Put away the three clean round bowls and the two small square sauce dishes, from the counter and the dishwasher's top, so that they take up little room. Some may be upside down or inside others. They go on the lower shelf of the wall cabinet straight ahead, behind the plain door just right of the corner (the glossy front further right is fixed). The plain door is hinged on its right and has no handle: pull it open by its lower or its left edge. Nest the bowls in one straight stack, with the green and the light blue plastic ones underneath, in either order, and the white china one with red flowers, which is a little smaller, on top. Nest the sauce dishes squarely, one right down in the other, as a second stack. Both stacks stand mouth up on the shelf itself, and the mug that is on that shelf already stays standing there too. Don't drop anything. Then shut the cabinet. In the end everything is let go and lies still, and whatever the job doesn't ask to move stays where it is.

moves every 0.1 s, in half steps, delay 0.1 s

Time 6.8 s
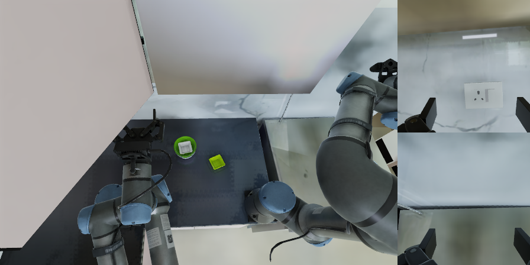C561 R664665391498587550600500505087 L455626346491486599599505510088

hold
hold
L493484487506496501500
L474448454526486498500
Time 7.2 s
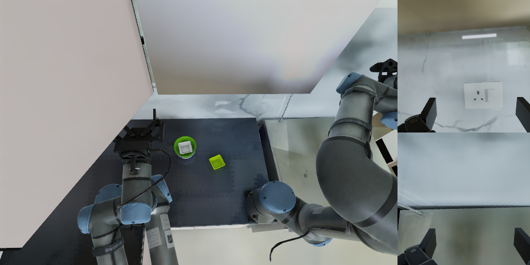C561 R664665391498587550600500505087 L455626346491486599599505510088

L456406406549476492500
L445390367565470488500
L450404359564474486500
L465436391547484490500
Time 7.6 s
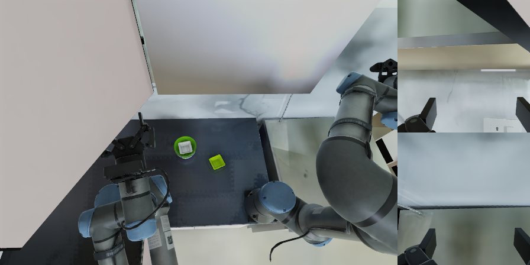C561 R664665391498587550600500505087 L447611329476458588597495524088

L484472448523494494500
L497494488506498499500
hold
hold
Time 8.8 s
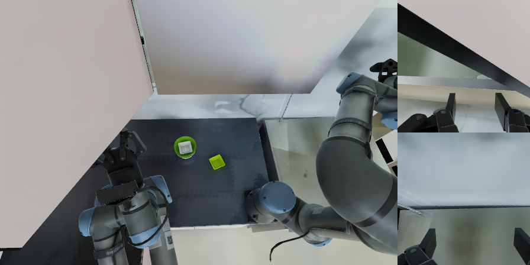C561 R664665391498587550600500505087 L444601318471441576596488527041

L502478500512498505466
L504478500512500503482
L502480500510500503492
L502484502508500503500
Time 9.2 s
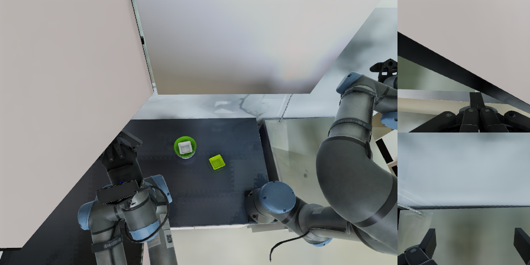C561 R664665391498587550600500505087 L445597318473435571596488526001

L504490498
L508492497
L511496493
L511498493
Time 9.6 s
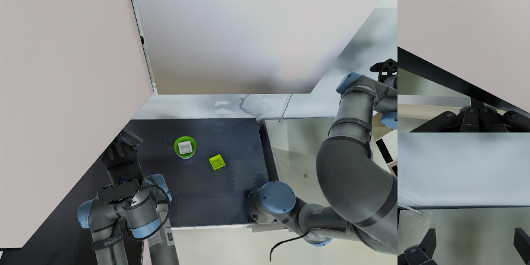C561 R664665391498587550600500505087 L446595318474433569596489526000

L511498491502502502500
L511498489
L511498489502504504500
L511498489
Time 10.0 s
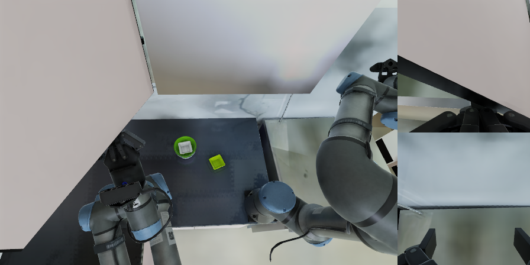C561 R664665391498587550600500505087 L448595316475432569596489525000

L513498487502504504500
L515498485502504504500
L520498482501508506500
L524498480503508508500
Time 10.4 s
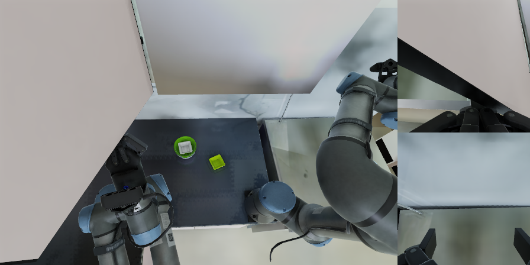C561 R664665391498587550600500505087 L450595314478431569597492522000

L519498486501506506500
R500500500500500500489 L521498486501506506500
R500500500500500500489 L523500486501506506500
R500500500500500500490 L530498483503508508500
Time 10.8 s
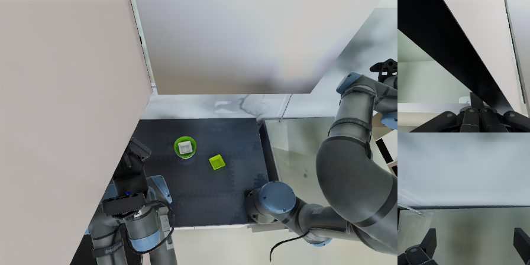C561 R664665391498587550600500505081 L454595312484430570598495518000

L532498483501508508500
L531498485501510508500
L523498486501506506500
R500500500500500500489 L523498490501506506500
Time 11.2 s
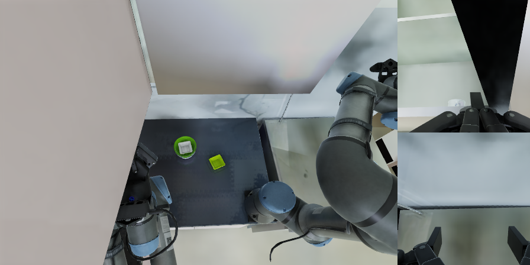C561 R664665391498587550600500505076 L459595309491429569599500512000

R500500500500500500489 L527500492499506506500
R500500500500500500491 L533498491499508508500
L533498491501508506500
L533498491501508506500
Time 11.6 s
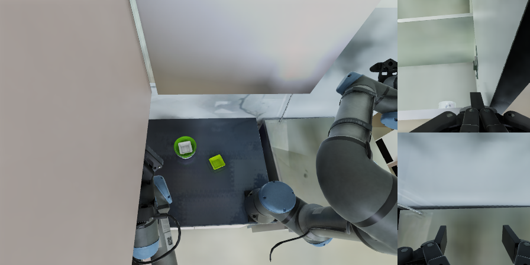C561 R664665391498587550600500505065 L464595308497428570600504508000

L525500494500506504500
R500500500500500500489 L527498494499506506500
R500500500500500500489 L528498496497506508500
R500500500500500500490 L534498499497508508500
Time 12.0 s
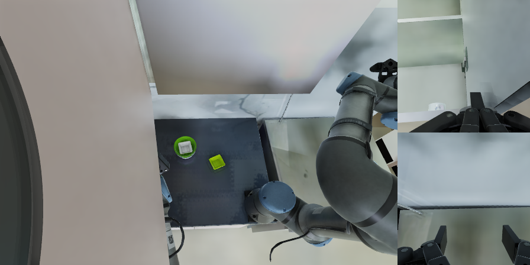C561 R664665391498587550600500505060 L469595307503429570600508504000

L534500499497508508500
L534500499499508508500
L526498498497506506500
R500500500500500500489 L522498500497504506500
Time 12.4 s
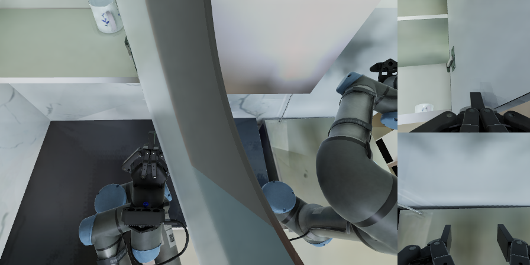C561 R664665391498587550600500505055 L475595307510430571599513499000

R500500500500500500489 L520498504497504506500
R500500500500500500490 L522500506497504506500
L522498506497504506500
L518498506498504504500
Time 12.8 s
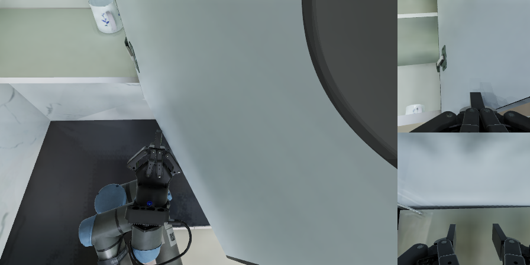C561 R664665391498587550600500505044 L479595308514432572599516496000

L516498503498504504500
L514500503498504504500
L512500503
L510500503498502504500
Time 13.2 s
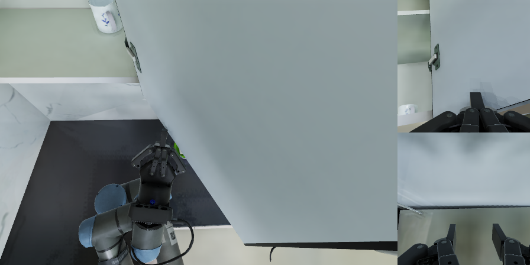C561 R664665391498587550600500505044 L482595308518433573598518493000

L510498505
L510498503
L508498503500502502500
L506500501
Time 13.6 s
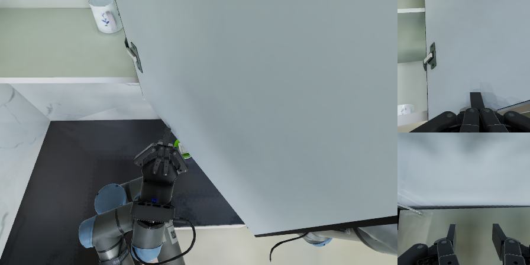C561 R664665391498587550600500505044 L484595309519435573598519492000

R500500500500500500489 L506500501
R500500500500500500489 L506500503
R500500500500500500490 L506500503
L506498503498500502500
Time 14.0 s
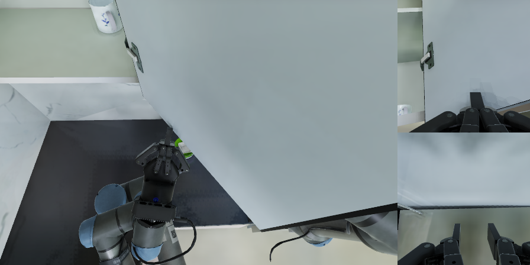C561 R664665391498587550600500505033 L485595309520435573598520491000

L506500503
L504498500
L504498500
L506498501
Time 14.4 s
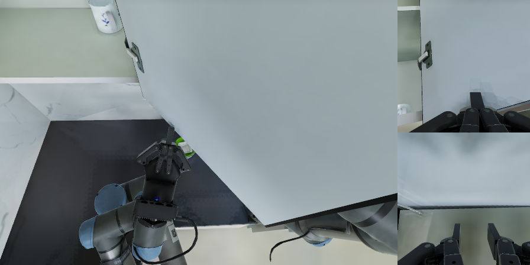C561 R664665391498587550600500505033 L486595310521436574597521491000

L506500503
L506500503
L506498503
L506498501
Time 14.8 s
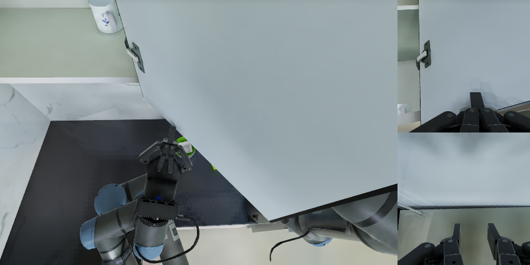C561 R664665391498587550600500505033 L486595311521436574597521491000

hold
hold
hold
hold
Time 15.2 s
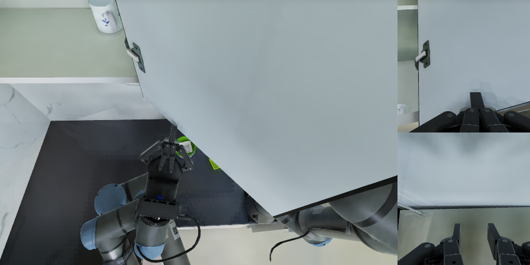C561 R664665391498587550600500505033 L487595311521436574597521491000

L478516516492502495500
L445554549477502486500
L432574566471500483500
L458550544481498490500
L489516513
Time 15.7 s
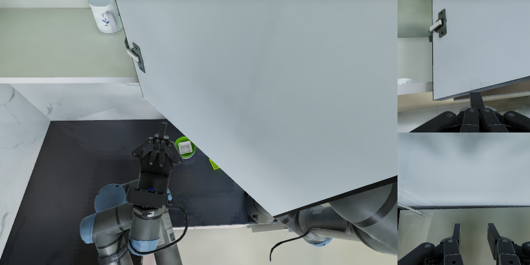C561 R664665391498587550600500505033 L479604318517444581599512488000

hold
hold
hold
L497502508498502498500
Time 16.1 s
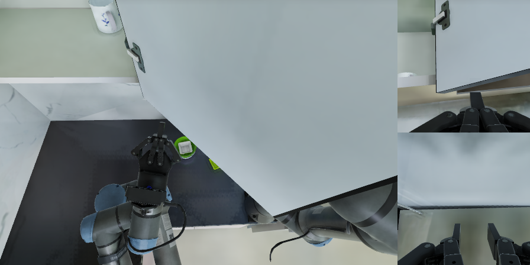C561 R664665391498587550600500505033 L478605319516445582599512488000

L487510531486502495500
L476524568471504487500
L465542603455506482500
L461564629444508477500
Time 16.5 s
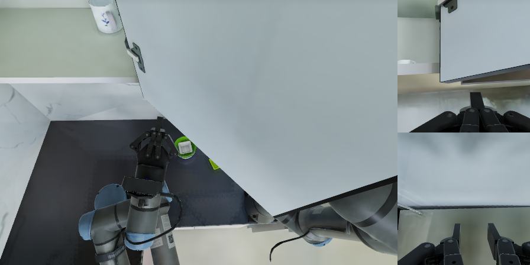C561 R664665391498587550600500505033 L475607327515454587599506486000

L461594643430508476500
L469628650420508475500
L479662643412508476500
L491692628408508478500
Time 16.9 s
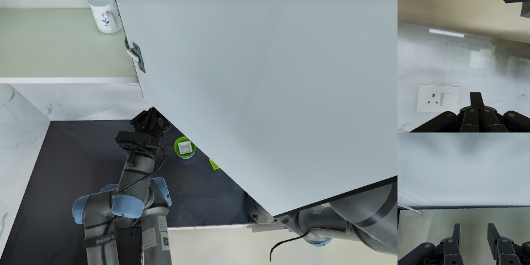C561 R664665391498587550600500505033 L469626353516495599597483484000

L503714601403508479500
L516732570401508483500
L523734534403508487500
L528728498406508494500
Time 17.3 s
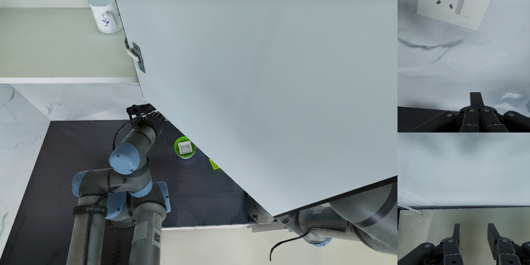C561 R664665391498587550600500505033 L470666370523551583593464496000

L527712468412508496500
L525688446420508499500
L522654436430506500500
L518622435442506503500
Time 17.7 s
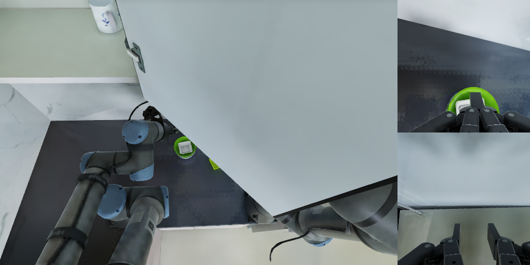C561 R664665391498587550600500505033 L474704365528586543592464512000

L511586447457504504500
L505552464474504502500
L501522484490502501500
L500504496
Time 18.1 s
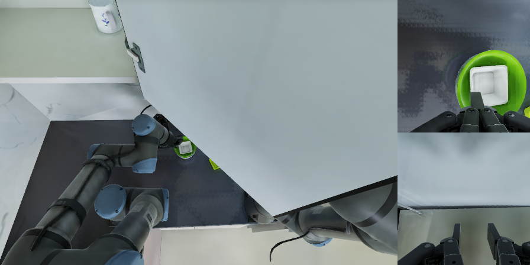C561 R664665391498587550600500505033 L476719356528594519593469518000

hold
hold
hold
L504512502498496500514
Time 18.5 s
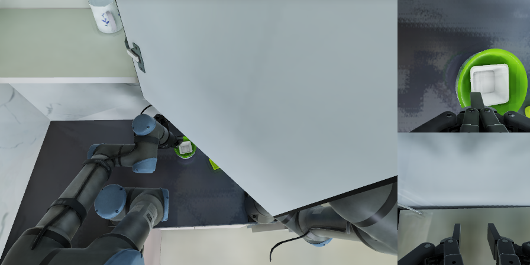C561 R664665391498587550600500505033 L476719356528594519593469518000

L505524507498494500513
L507534509498492500513
L506522505
L506520503
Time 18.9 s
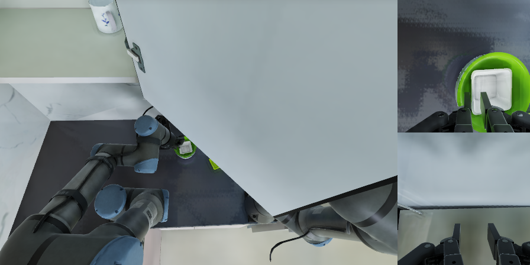C561 R664665391498587550600500505033 L477722357527594519593469521013

L508524503
L508532505
L508528503
L506522503
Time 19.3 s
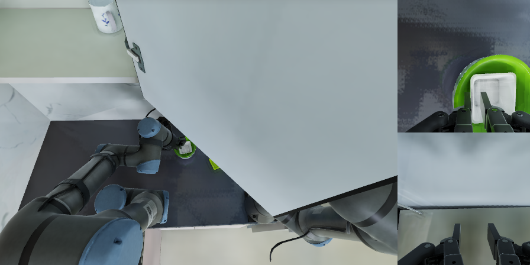C561 R664665391498587550600500505033 L479727358527594519593469522013

L504516500500500500487
L502510500500500500487
L500504500500500500487
hold
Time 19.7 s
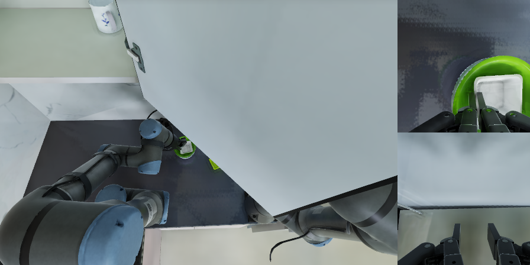C561 R664665391498587550600500505033 L479729358527594520593469522003

hold
hold
L500494498
L500486498
L500464500
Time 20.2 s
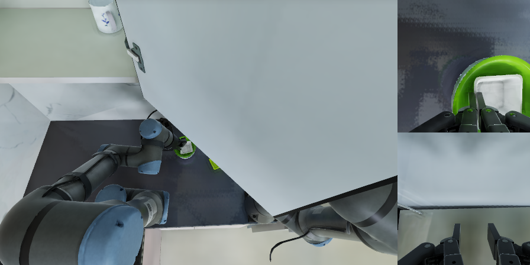C561 R664665391498587550600500505033 L479729358527594519593469522003

L500450502
L500422502
L500404500
L500430500
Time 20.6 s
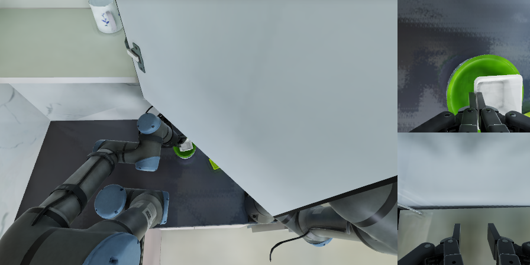C561 R664665391498587550600500505033 L479718358527594519593469522003

L500472500
hold
hold
hold
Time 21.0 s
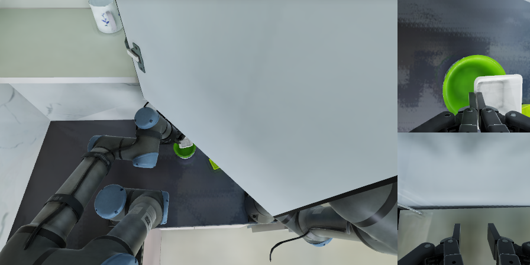C561 R664665391498587550600500505033 L479712358527594519593469522003

hold
L504500500500504500497
L514502499500514502497
L530502501500530502497
L548504500500546504497
L562506499500560504497
L575512495498570504497
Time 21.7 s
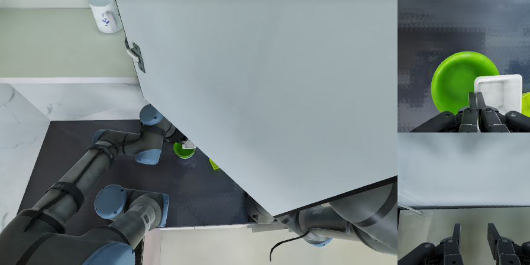C561 R664665391498587550600500505033 L486713358529595513596471502003

L583518491498576504497
L591524488500580502497
L594530484500580500497
L592536480500578498497
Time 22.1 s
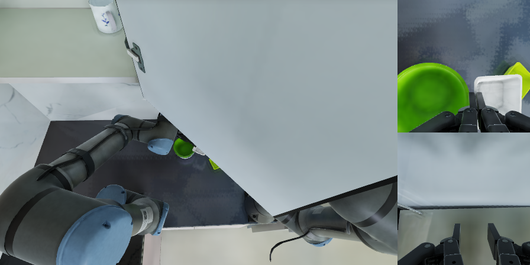C561 R664665391498587550600500505033 L501716356529596498586473457003

L586538475498574498497
L579538471498566498498
L567534474498556496498
L552528478498542496498
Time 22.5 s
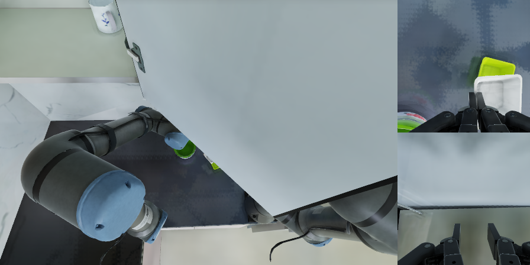C561 R664665391498587550600500505033 L516723352526595484558471424003

L531516487500526498498
L515506493500512500498
hold
hold
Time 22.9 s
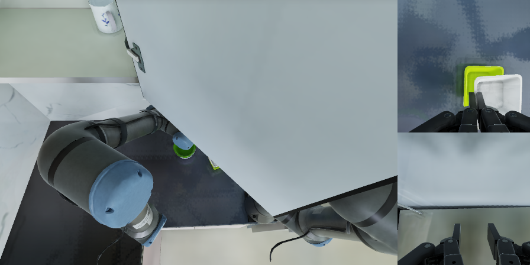C561 R664665391498587550600500505033 L522726349525595480545471415003

hold
hold
L508510505500504498498
L516518505498506498498
L516518505498506498498
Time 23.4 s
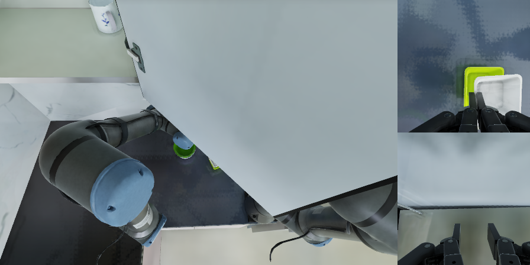C561 R664665391498587550600500505033 L522727349525595479543470415003

L508518503
L502522500
L500524500
L500518498
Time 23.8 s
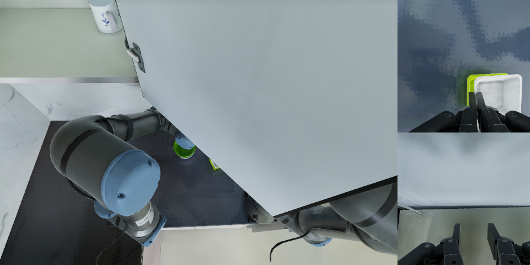C561 R664665391498587550600500505033 L524731350525594478541469414003

L500510498
L498506498
L498504498500500500514
L500502500500500500511
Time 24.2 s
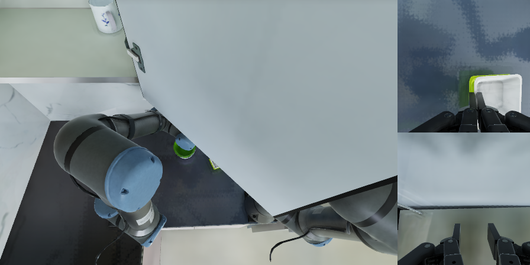C561 R664665391498587550600500505033 L524733350525594478541469414003

L500502500500500500511
hold
hold
hold
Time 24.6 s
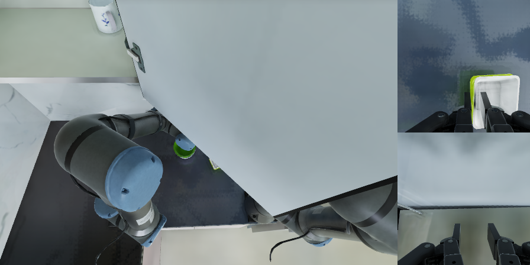C561 R664665391498587550600500505033 L524733350525594478541469414013

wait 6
L498488502
L496476504
L493454507
L491444511
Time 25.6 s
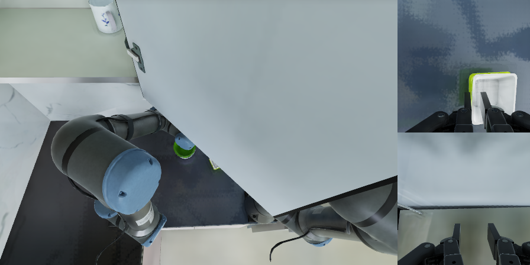C561 R664665391498587550600500505033 L523731350525594478541469414013

L491434513502500500508
L489434513502500500508
L493456507500500500508
L496480504
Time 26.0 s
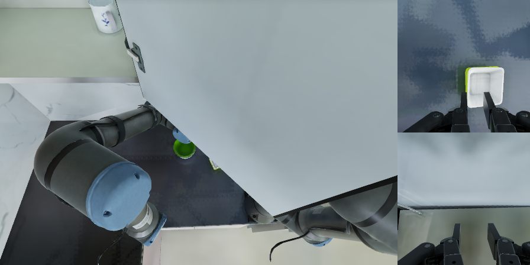C561 R664665391498587550600500505033 L522720352525594478541469414021

hold
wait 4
L500500500502498502500
L500504498502494504500
L501510492503488508500
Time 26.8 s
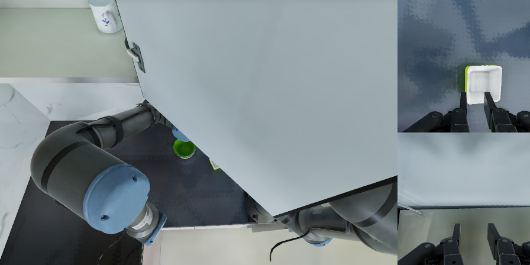C561 R664665391498587550600500505033 L521719352524595479542470415022

L499516486505484512500
L498520482507478517500
L496520482510472519500
L496520482512466519500
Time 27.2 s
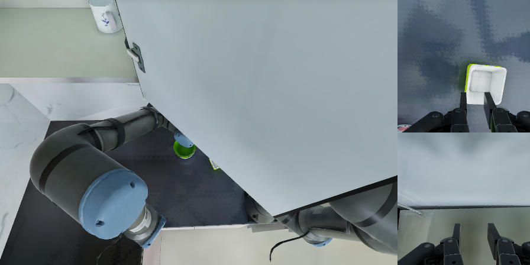C561 R664665391498587550600500505033 L521721350519597485554477419022

L496520480516464520500
L498518480517462518500
L498516482519460514500
L497512484521458510500
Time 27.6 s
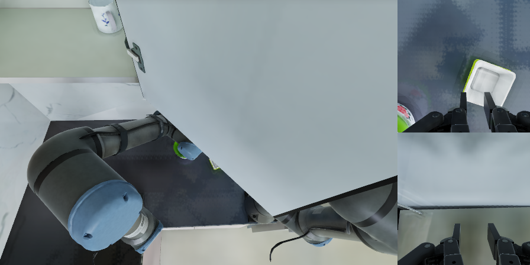C561 R664665391498587550600500505033 L521724347509600498573492433022

L497510484523458508500
L499504484524458504500
L499502486522460502500
L499500488520464498500
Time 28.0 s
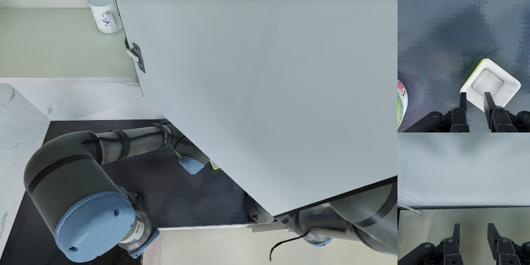C561 R664665391498587550600500505033 L520726344503599514589504455022

L499498490518470498500
L499498490516476497500
L501498492512482497500
L501500494506488497500
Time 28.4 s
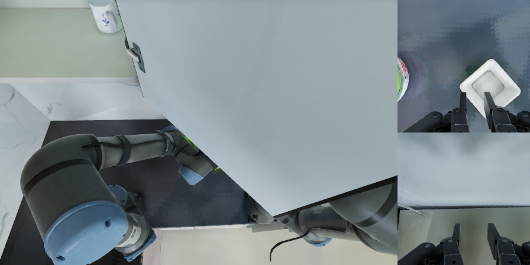C561 R664665391498587550600500505033 L521725342501597526596506473022

L498500498502494498500
L498500498
hold
hold
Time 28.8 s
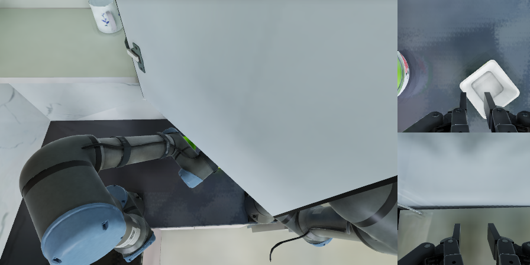C561 R664665391498587550600500505033 L521725342501596528597506477022

hold
L498504498502498500500
L498506498504494500500
L500508496508486499500
L501510494512478497500
L499512492518470496500
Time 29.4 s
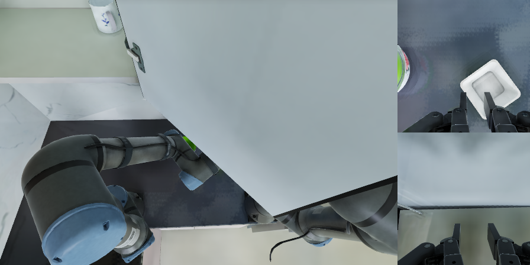C561 R664665391498587550600500505033 L520726341500595531598506482022

L499514490523466494500
L499512488525462490500
L501508486527462486500
L499504486528462482500
